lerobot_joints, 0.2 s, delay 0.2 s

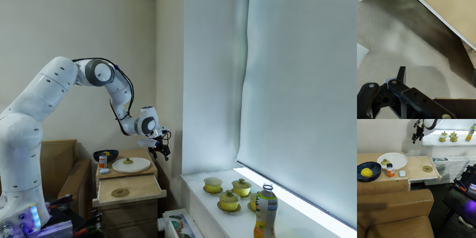R joints -4 37 5 -107 -15 161 8, 709 20 145, 29 -2 -96, -5 100 -3, 85. Camera -204 -847 558, 77 62 -13, 62 -78 -1
{"j1.pos": -4.1, "j2.pos": 37.2, "j3.pos": 5.3, "j4.pos": -106.8, "j5.pos": -15.4, "j6.pos": 160.9, "j7.pos": 8.4, "grip.pos": 100}

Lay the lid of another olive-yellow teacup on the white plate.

{"j1.pos": -15.8, "j2.pos": 32.7, "j3.pos": 4.7, "j4.pos": -110.7, "j5.pos": -10.5, "j6.pos": 162.1, "j7.pos": 5.0, "grip.pos": 100}
